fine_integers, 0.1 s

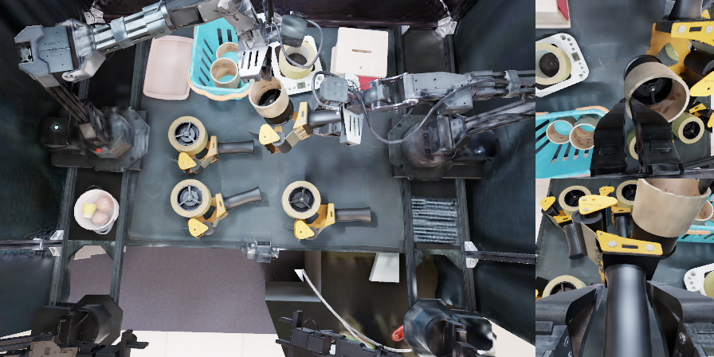R -11 -115 260, 0 66 -75, 100 -1 0, 44. L 87 3 282, -16 -37 -91, -99 8 14, 4. Camera -280 -4 959, 18 0 -98, 3 -100 0
-1139,-11522,26035,-18101,-17987,-6745,4396,8717,334,28235,18950,-19918,2276,368

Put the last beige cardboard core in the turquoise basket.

-1061,-11331,26254,-18075,-17943,-6812,3376,8622,372,28924,18996,-20045,2413,0
